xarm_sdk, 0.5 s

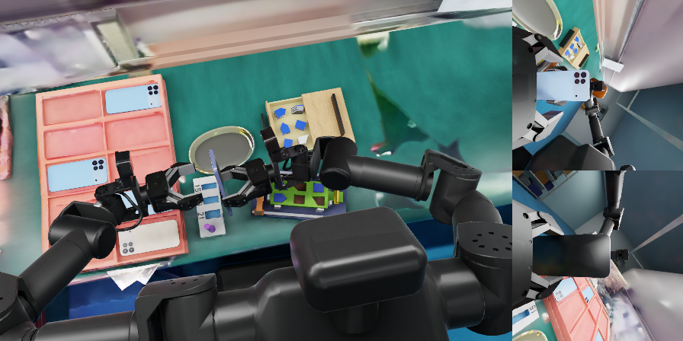R 278 177 220, -18 98 -2, 83 14 -54, 79. L 297 218 266, 14 -99 -7, -83 -16 53, 95. Camera 65 122 1175, 25 -4 -97, -14 -99 0
right.set_servo_cartesian([278.3, 177.2, 219.9, -92.3, -57.5, 12.6])
right.set_gripper_position(630)
left.set_servo_cartesian([297.3, 218.2, 266.2, 97.9, -57.8, 1.4])
left.set_gripper_position(757)

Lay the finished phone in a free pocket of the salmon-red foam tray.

right.set_servo_cartesian([278.1, 178.1, 221.9, -91.5, -57.4, 11.9])
right.set_gripper_position(529)
left.set_servo_cartesian([302.0, 204.2, 267.5, 97.1, -57.2, 1.6])
left.set_gripper_position(763)
